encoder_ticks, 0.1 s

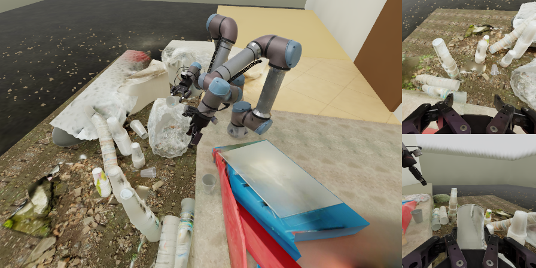R joints -46 -104 -138 41 111 173, 424 170 416, 37 87 -34, 92 -39 0, 60. L joints 135 -102 115 -128 -101 -145, 290 599 484, 43 17 -89, 16 -98 -11, 88. Camera 192 1258 1171, 5 -72 -69, -100 -6 0
1528,864,481,2514,3313,4013,60,3587,887,3356,586,896,401,88

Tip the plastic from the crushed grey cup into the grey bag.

1536,862,482,2499,3299,4025,20,3586,884,3356,587,897,403,87
